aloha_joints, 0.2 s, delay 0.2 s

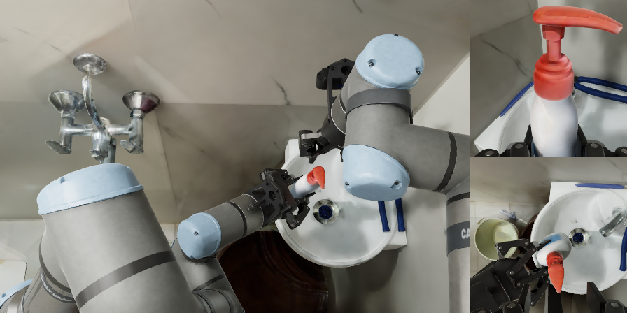R joints 91 -89 93 -94 -89 346, 495 -114 294, 0 0 -100, 26 -97 0, 58. L joints 39 -59 135 -229 -87 3, 492 -107 116, 61 -65 -45, -76 -65 -8, 40. Camera 149 35 1051, 38 2 -93, 19 -98 6
[0.684, -1.037, 2.363, -3.992, -1.515, 0.052, 0.45, 1.588, -1.561, 1.623, -1.634, -1.562, 6.033, 0.66]

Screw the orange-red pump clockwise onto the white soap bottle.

[0.684, -1.037, 2.363, -3.992, -1.515, 0.052, 0.01, 1.588, -1.562, 1.599, -1.609, -1.562, 6.037, 0.66]
